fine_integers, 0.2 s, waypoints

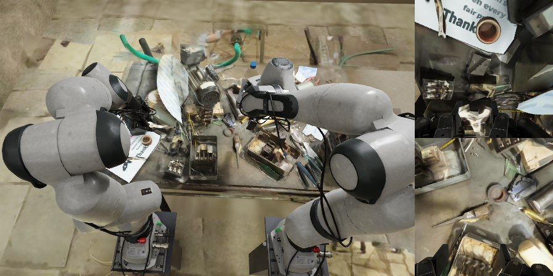R 429 -123 197, 3 15 -99, 96 -26 -1, 68. L 403 313 181, -2 -40 -92, 100 -1 -2, 40. Camera -197 24 1115, 50 3 -86, 5 -100 -1
42900,-12307,19743,-24098,-18410,-1724,6835,40262,31253,18111,20108,19971,-4403,4019

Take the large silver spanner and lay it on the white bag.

42218,-16573,19957,-24923,-17928,-1275,6775,38792,34355,16812,19791,19416,-4751,31
